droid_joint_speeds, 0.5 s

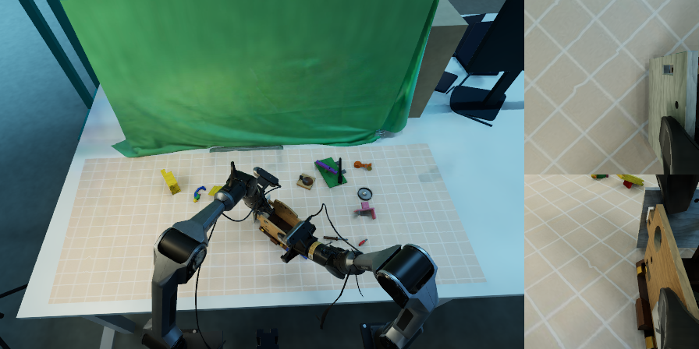R joints 39 102 -30 -13 -39 6, 300 -22 72, 59 65 -48, 74 -68 0, 6. L joints -34 117 -94 -3 55 14, 400 49 81, 19 -18 -96, -67 -74 0, 6. Camera -112 33 1027, 56 0 -83, -2 -100 -2

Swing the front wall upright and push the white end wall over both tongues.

[0.00, -0.01, 0.00, 0.00, 0.02, 0.01, 1.00, -0.04, -0.01, 0.02, 0.02, 0.00, -0.05, 1.00]
